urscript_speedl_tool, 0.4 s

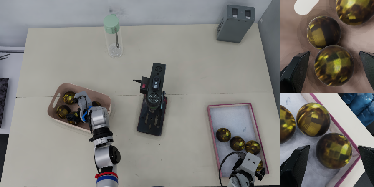R 446 1021 137, 65 56 52, 75 -35 -56, 68. L -266 1025 340, -71 66 25, 67 50 56, 67. Camera 1079, 1 92 39, 100 -1 0

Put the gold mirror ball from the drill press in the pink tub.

speedl(in_tool([-0.027, -0.001, 0.055, 0.06, -0.13, 0.00]), a=5) # right
rq_move(39) # right
speedl(in_tool([0.089, -0.046, -0.113, 0.10, 0.47, -0.10]), a=5) # left
rq_move(42) # left
